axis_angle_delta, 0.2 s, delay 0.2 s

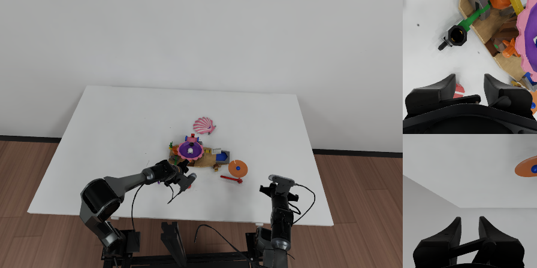R 207 -362 175, 77 -26 -58, 29 96 -5, 23. L 283 48 92, 36 -21 -91, 64 -65 40, 39. Camera -156 -22 1053, 57 -2 -82, 1 -100 3

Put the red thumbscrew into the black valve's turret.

right position: 0.0 0.0 0.0; gripper: 2.3
left position: -2.8 -3.1 -3.1; rotation: 0.48 0.50 -0.72 35.7; gripper: 3.8
